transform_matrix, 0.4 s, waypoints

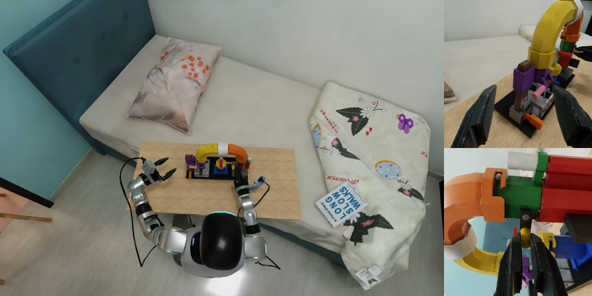R 350 -74 219, 96 29 -1, 1 -8 -100, 10. L 329 221 264, 67 -74 0, -74 -67 0, 60. Camera -105 -14 1226, 48 1 -87, 6 -100 2
right matrix: 0.293 0.013 0.956 0.350 -0.953 -0.082 0.293 -0.074 0.082 -0.997 -0.012 0.219; gripper: 0.010
left matrix: 0.002 -0.742 0.670 0.329 -0.001 -0.670 -0.742 0.221 1.000 0.001 -0.002 0.264; gripper: 0.060

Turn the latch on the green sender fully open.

right matrix: 0.279 0.019 0.960 0.352 -0.775 -0.586 0.237 -0.078 0.567 -0.810 -0.149 0.208; gripper: 0.000
left matrix: -0.008 -0.741 0.671 0.329 -0.009 -0.671 -0.741 0.220 1.000 -0.011 -0.001 0.264
